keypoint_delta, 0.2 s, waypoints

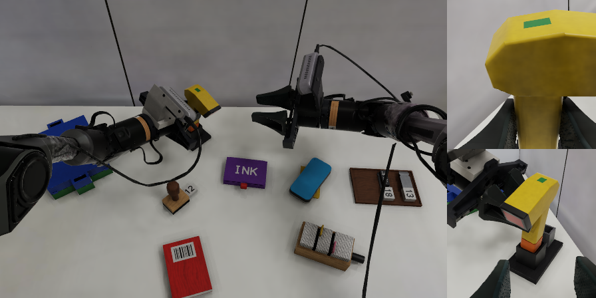R 75 538 500, -94 18 28, 27 -9 96, 40. L -70 586 539, 66 33 67, 67 13 -73, 26. Camera 688, 0 80 59, 100 0 0

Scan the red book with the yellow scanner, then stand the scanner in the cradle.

R500500500499500496501500504 L496514501487489517522497479
